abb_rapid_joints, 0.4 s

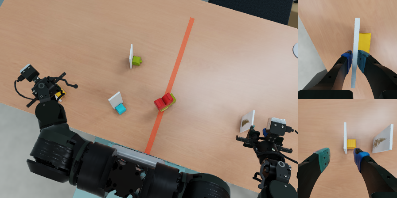R joints -36 64 8 96 65 3 -17, 261 -328 173, 69 9 -72, 8 -100 -4, 34. L joints 4 -14 -36 87 -12 29 66, 188 409 100, 16 40 -90, 90 -43 -3, 5. Camera 21 -35 1050, 25 8 -96, 31 -95 0
T_ROB_R: MoveAbsJ [-36.5,64.5,7.8,96.4,65.1,2.9,-16.9], vmax, fine, tool0;
T_ROB_R: g_MoveTo 33.6;
T_ROB_L: MoveAbsJ [4.1,-14.1,-36.5,86.8,-12.4,29.0,66.1], vmax, fine, tool0;
T_ROB_L: g_MoveTo 5.3;

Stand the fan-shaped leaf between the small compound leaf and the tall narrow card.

T_ROB_R: g_MoveTo 34.6;
T_ROB_L: MoveAbsJ [3.4,-13.3,-38.9,91.6,-8.0,27.4,70.9], vmax, fine, tool0;
T_ROB_L: g_MoveTo 0.0;
